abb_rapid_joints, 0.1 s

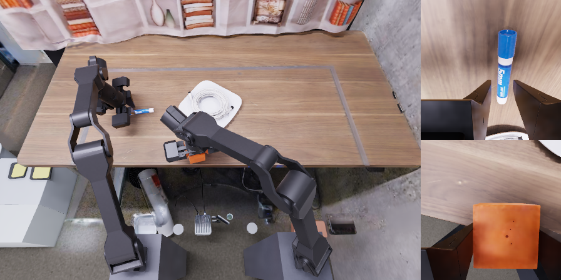R joints 49 121 100 -57 8 35, 321 76 67, 25 6 -97, 23 -97 -1, 50. L joints 14 141 128 -68 19 -82, 512 320 47, 22 -28 -93, 97 10 20, 23. Camera -23 29 775, 48 -1 -88, -1 -100 0
T_ROB_R: MoveAbsJ [48.7,121.3,100.2,-56.6,8.4,34.7], vmax, fine, tool0;
T_ROB_R: g_MoveTo 50.3;
T_ROB_L: MoveAbsJ [13.9,140.8,127.8,-67.7,19.0,-81.8], vmax, fine, tool0;
T_ROB_L: g_MoveTo 23.3;

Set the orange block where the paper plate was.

T_ROB_R: MoveAbsJ [48.1,121.0,99.7,-56.3,8.4,34.2], vmax, fine, tool0;
T_ROB_R: g_MoveTo 44.5;
T_ROB_L: g_MoveTo 23.0;
